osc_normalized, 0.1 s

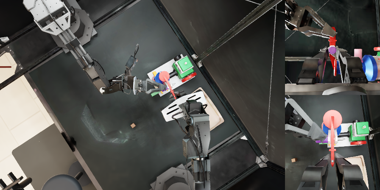R 202 -71 275, 6 34 -94, 99 -13 2, 6. L 185 -27 271, 85 -53 0, 0 -1 -100, 15. Camera 92 -31 1059, 2 3 -100, 84 -55 0

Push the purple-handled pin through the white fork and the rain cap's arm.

[-0.004, 0.001, 0.001, 0.005, 0.000, 0.009, 0.46, -0.007, 0.001, 0.001, 0.000, 0.000, 0.000, 1.00]
